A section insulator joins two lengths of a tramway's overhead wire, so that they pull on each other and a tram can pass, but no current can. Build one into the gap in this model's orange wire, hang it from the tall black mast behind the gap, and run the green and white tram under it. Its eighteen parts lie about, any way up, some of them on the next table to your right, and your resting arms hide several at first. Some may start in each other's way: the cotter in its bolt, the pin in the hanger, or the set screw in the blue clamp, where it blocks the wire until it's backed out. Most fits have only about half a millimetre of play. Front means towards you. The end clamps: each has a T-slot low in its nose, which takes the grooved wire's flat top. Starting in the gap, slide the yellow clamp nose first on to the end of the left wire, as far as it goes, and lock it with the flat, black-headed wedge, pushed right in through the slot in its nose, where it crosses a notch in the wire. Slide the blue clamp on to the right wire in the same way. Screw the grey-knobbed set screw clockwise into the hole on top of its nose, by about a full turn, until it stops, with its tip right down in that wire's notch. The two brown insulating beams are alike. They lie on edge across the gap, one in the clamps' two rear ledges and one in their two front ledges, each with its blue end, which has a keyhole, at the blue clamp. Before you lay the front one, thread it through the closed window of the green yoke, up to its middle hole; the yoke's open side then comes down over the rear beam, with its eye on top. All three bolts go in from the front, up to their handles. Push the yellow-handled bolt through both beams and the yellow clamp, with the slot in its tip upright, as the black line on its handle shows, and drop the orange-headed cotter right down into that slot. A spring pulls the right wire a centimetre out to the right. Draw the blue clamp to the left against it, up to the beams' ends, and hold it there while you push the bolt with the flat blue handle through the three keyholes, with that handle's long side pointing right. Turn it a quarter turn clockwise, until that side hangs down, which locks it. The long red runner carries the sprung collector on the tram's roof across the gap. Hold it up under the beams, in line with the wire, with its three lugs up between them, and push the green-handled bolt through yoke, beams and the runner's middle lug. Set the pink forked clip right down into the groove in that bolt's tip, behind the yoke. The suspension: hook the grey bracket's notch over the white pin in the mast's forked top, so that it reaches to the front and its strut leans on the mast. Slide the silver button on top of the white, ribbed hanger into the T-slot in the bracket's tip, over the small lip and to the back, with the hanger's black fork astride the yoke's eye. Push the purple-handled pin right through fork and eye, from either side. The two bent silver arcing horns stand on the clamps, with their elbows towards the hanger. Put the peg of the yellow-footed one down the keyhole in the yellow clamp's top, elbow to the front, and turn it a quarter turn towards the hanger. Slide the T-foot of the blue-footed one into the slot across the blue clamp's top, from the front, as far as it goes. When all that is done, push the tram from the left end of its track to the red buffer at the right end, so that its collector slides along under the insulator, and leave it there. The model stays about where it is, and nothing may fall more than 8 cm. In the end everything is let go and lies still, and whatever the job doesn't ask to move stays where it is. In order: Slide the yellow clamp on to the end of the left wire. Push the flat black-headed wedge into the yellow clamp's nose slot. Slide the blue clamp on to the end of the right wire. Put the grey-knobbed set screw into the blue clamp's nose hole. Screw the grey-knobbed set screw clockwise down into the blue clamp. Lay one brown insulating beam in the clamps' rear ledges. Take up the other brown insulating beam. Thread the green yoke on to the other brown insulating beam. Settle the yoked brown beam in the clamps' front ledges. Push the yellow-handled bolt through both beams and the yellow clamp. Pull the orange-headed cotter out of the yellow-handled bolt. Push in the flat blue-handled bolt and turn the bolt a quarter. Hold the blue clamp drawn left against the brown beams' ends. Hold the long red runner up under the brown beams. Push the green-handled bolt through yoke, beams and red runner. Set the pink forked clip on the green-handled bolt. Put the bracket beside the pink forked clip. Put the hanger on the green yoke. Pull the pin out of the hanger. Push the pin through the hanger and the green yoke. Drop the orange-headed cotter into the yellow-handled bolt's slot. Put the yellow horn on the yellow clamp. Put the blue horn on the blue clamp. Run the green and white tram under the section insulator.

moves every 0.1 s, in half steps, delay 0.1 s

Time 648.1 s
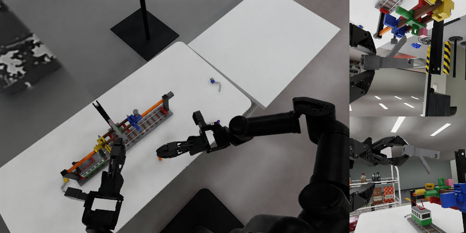C567 R477707296403496475499599489031e610661306 L445690305509516598497401517026e422650162

R520490522528498495500 L452470554514496499490e509532530
R517490519523498496500 L460476544511496497490
R518490521528498495500 L459482541510496499490
R524492522534498491500 L460488544509496500490
R527488531536498492500 L464498537504496500490e511524529
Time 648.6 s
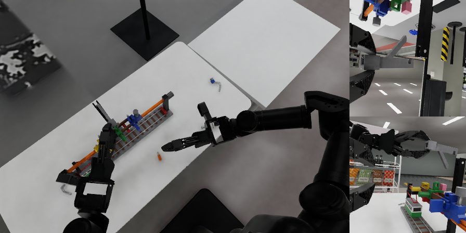C567 R482707300404509473505599514031e615654307 L436684317507506600496400506026e424655170

R526488528536496492500 L471502528e512526520
R526490528536498492500 L480506516
R526488528538498493500 L485506510
R527490526536496492500 L493502505
R526488528536496492500 L496500503
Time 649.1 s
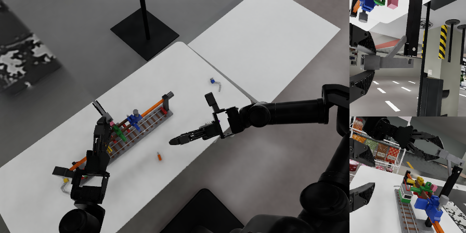C567 R490706306406524476511589545031e621644305 L431685322506505600496400505026e425658174

R526488528536498492500 Le506518497
R526488528536498492500 Le507520495
R527490526536496492500
R526488528537496491500
R526488528537498491500
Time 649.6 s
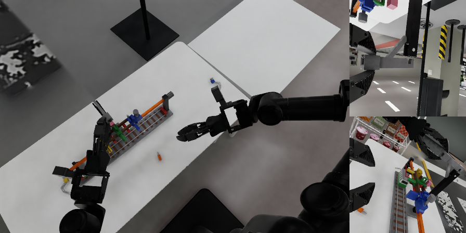C567 R497705313410539483516569571031e627635303 L431685323506505600496400505026e426661174

R526486528538496493500
R527488526536496492500
R528490529536498492500 Le506516497
R527488526536496492500 Le506518497
R527490526536496492500
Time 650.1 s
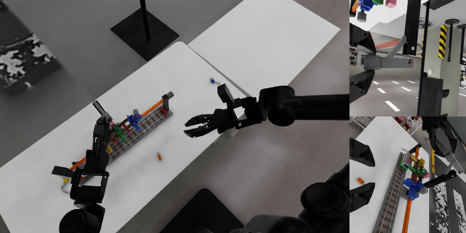C567 R505704320414550495518540590031e631627299 L431685323506504600496400505026e426662174

R515490515521498495500
R513492514518500496500
R515492518523498495500
R518492517523498495500
R509494509513500498500
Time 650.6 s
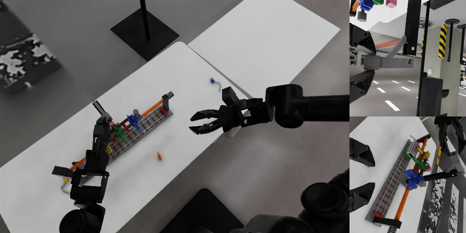C567 R510702324417555505517519597031e634623295 L431685323506504600496400505026e427663174

R505494507510500499500
R509496509513498498500 Le505512498
R512496511514498496500 Le506514497
R510498510511500497500
R509496509511500497500
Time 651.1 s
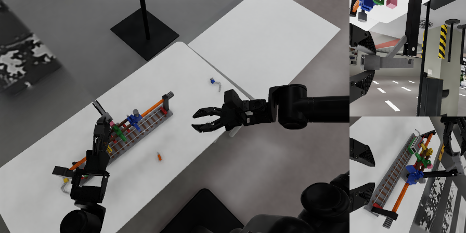C567 R512701327418556510517507598031e635620294 L431685323506504600496400505026e428664173

R508496507511500497500
R504498505507500499500
Re505506496
hold
hold
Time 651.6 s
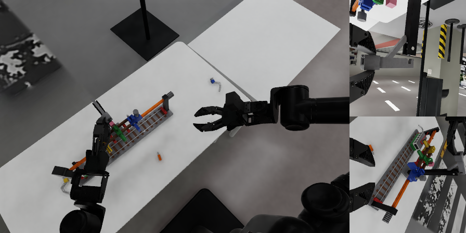C567 R513701328419557513517501599031e636620293 L431685323506504600496400505026e428664173

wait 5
L500502500
L500504500502500501490
L499506502
L499510502502502501490
L500510500
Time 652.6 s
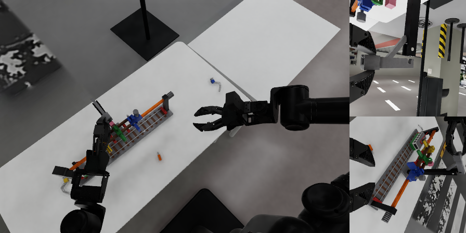C567 R513701328418556513517501599031e636620293 L431685323506504600497400504026e428665174

L497512501
L500510500
L502512501
L502512501
L500512500
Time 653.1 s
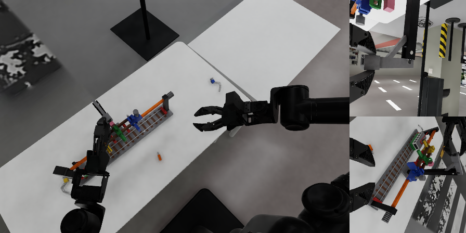C567 R513701328418556513517501599031e636620293 L430688323507503600497400504026e428665174

L501508498
L501506498
L500506500
L500504500
L500504500
L503504499
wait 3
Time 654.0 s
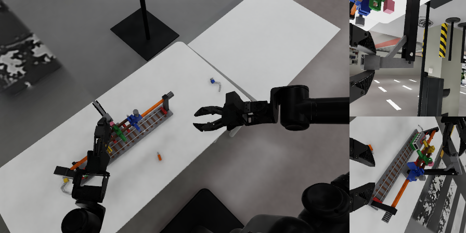C567 R513701328418556513517501599031e636620293 L430688323507503600497400503026e429666175

hold
L501504498
L500504500499500502490
L500508500
L500512500
L500510500
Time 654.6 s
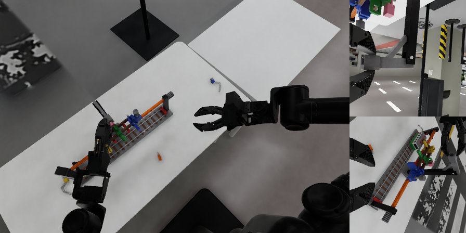C567 R513701328418556513517501599031e636620293 L431690323507504600498400504026e429666175

L499510502
L499510502
L499506502
L499508502
L498508499
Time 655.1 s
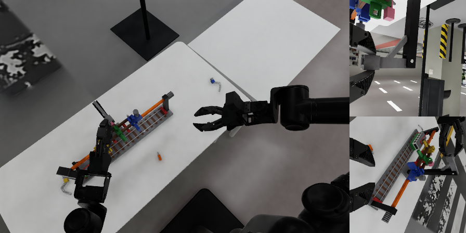C567 R513701328418556513517501599031e636620293 L431692323507503600498400504026e429667175

L498508499
L497508501
L497508501
L498508499
L498506499
L497506501
L497508501
L498506499
L498506499
L498506499
L497506501
L497506501
L498506499
L496502500498502499490
L496498500499506497490
L496500500
L496496503
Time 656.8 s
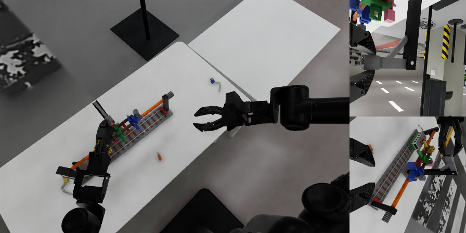C567 R513701328418556513517501599031e636620293 L431693323509504599497400504026e429667176

L499498502
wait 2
L498498499
hold
L496500498
L496500500
L495502502
L496502503
